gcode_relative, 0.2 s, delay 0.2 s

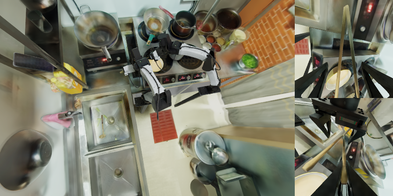R 293 272 528, -10 89 -45, 69 39 61, 8. L 242 362 500, 43 10 -90, 87 23 44, 79. Camera -185 423 1288, 21 -13 -97, -19 -98 9

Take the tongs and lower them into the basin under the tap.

T1 G91 G1 X0.0 Y0.0 Z0.0 A0.0 B0.0 C0.0 S0.0
T2 G91 G1 X2.7 Y0.8 Z-6.2 A0.0 B0.0 C0.0 S79.7
